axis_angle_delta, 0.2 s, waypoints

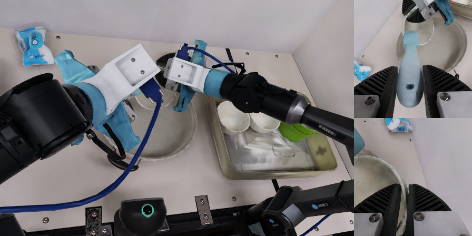R 352 -25 202, 67 50 -54, 72 -26 65, 9. L 190 113 308, 59 -41 -69, -75 -59 -29, 30. Camera -107 193 734, 48 -35 -80, -18 -94 30

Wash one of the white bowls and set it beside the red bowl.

right position: -0.9 1.5 0.3; rotation: 0.08 -0.89 0.45 13.0; gripper: 0.0
left position: 2.7 1.7 -0.1; rotation: -0.35 0.36 0.86 11.1; gripper: 0.0
